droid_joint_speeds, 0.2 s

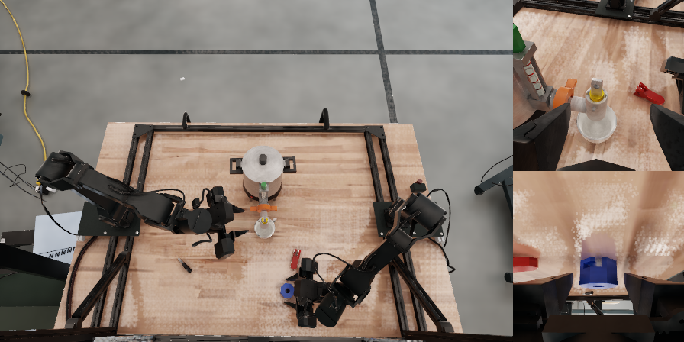R joints 47 114 53 7 38 40, -229 -92 21, 9 76 -65, -99 12 0, 61. L joints -13 83 56 -10 -26 -19, -63 45 202, 19 -82 -54, -98 -22 -1, 55. Camera -313 0 1017, 45 1 -89, 0 -100 -1

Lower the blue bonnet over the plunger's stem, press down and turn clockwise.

[-0.02, 0.04, 0.01, 0.04, -0.02, -0.01, 0.74, 0.00, 0.00, 0.00, 0.00, 0.00, 0.00, 0.31]
